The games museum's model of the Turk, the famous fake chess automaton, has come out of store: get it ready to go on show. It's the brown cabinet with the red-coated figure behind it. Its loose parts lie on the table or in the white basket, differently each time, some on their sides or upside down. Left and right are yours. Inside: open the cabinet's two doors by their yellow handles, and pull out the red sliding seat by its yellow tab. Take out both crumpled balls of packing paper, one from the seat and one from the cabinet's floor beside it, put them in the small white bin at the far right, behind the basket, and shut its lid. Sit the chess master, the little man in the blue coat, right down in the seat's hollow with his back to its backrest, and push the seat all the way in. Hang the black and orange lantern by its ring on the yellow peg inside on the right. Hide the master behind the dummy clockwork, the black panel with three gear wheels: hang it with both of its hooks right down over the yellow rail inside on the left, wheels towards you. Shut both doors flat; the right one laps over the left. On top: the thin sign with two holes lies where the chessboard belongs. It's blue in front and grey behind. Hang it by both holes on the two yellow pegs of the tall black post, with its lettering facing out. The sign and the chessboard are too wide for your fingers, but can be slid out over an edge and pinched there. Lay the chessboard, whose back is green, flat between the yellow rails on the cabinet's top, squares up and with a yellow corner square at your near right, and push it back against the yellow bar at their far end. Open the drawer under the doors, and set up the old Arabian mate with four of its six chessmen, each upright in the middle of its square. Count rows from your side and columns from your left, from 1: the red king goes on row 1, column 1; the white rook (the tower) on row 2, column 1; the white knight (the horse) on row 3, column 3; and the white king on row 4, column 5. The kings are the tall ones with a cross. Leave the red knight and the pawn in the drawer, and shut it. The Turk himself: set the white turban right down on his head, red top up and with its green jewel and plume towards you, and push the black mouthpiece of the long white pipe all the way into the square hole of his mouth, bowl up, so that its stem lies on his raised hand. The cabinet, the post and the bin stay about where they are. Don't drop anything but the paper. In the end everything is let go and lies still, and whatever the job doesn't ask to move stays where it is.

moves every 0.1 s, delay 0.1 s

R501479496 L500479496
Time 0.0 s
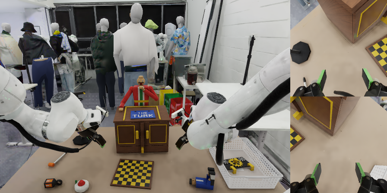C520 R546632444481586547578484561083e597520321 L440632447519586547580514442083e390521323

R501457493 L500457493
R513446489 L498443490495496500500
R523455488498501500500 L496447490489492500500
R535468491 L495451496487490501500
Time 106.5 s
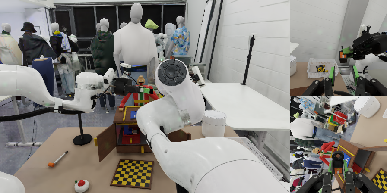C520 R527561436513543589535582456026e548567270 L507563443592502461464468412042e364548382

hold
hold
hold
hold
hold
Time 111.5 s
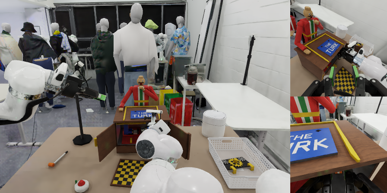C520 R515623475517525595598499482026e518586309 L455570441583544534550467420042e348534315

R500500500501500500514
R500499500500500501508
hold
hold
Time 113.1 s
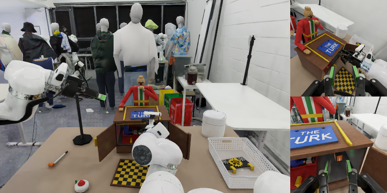C520 R512620463517524595598500482040e523586295 L455570441583544533550467420042e348534315

R500496491
R498496487
R500496487
R500497491
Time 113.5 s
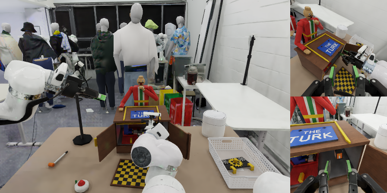C520 R511618459517524595598500482040e524586292 L455570441583544533550467420042e348534315

R501497494
R500498493
R500497492
R500498493
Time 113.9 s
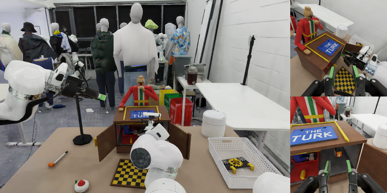C520 R511618456517524595598500482040e526586289 L455570441583544533550467420042e348534315

R501498497
hold
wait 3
R504486488497505514500
R508472477494510529500
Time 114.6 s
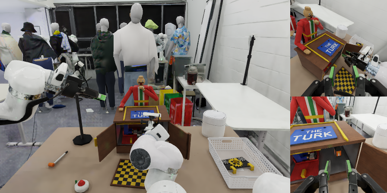C520 R511616455518525595598504480040e528584287 L455570441583544533550467420042e348534315

R514466469490512534500
R518470471491512533500
R530474481495515532500
R536476486497518531500
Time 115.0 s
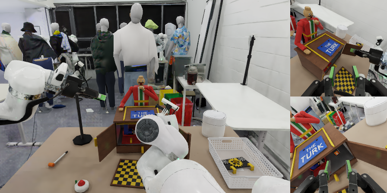C520 R520601444518544588575551459040e540567279 L455570441583544533550467420042e348534315

R546479490497520531500
R549481493497521530500
R554485495497522528500
R554488496497522527500
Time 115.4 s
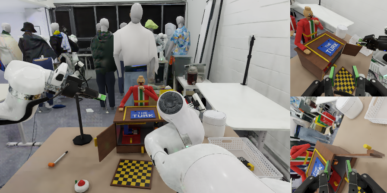C520 R541593441522557580529574439040e546563276 L455570441583544533550467420042e348534315

R555498495497523527500
R556505495496523527500
R553515494494522525500
R550520493493522525500
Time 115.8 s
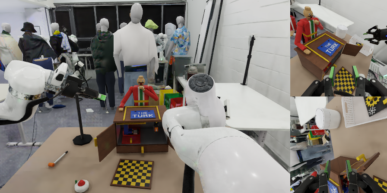C520 R562594439522568570482574435040e546560277 L455570441583544533550467420042e348534315

R547529493492521524500
R546532493492520522500
R543535492492519522500
R541536492492519521500
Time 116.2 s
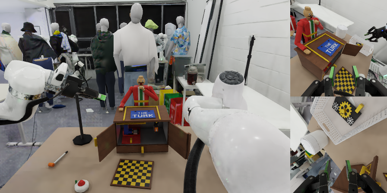C520 R582606436516582556438552441040e546553285 L455570441583544534550467420042e348534315

R541537493491520521500
R542537494490520520500
R542534496488520520500
R542532498486521519500
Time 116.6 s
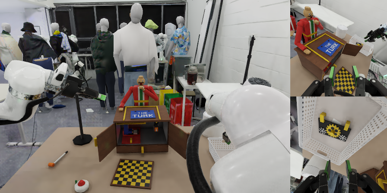C520 R600622432504591541411522460040e549542299 L455570441583544533550467420042e348534315

R529530504488515512500
R516530508491508506500
R503525507494505503500
R505518504496504502500
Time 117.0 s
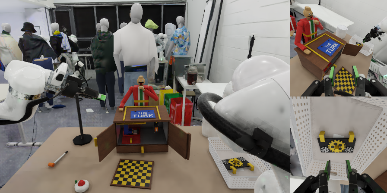C520 R611635433495596526402501478040e557530320 L455570441583544533550467420042e348534315

R505508503498502501500
R501504501
hold
hold
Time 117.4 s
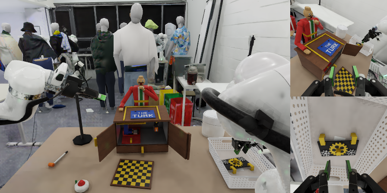C520 R612637434494597525402500480040e559529324 L455570441583544533550467420042e348534315

hold
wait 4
R499515505
R498529509
R499531510
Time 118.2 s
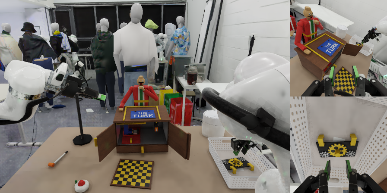C520 R611641434495597524402500479040e561528326 L455570441583544533550467420042e348534315

R501523508
R499518507
R498517506
R500513504
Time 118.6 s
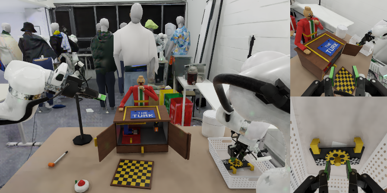C520 R610651437494597524402499480040e570525334 L455570441583544533550467420042e348534315

R501505502
hold
R501499501500500500460
R501500501500500500460
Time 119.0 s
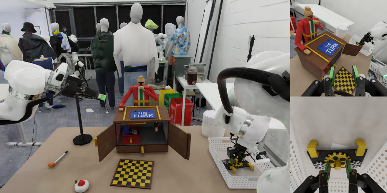C520 R610653438494597524402499480039e573524337 L455570441583544533550467420042e348534315

R501500500500500500462
R500500500500500500472
R500500500500500500481
R500500500500500500483
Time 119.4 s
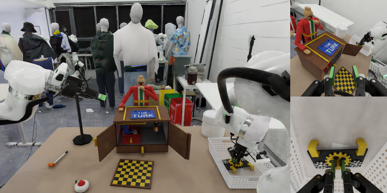C520 R611653438494597524402500480017e572524336 L455570441583544533550467420042e348534315

R500500500500500500483
R500500500500500500483
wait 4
R500489500
R500478500
R499462500
R498456499
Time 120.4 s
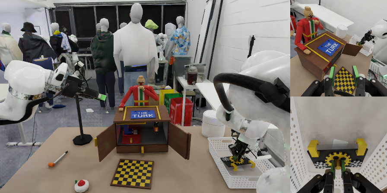C520 R611647438495597524402500480017e569525333 L455570441583544533550467420042e348534315

R499472499
R500492499
R501504499
hold
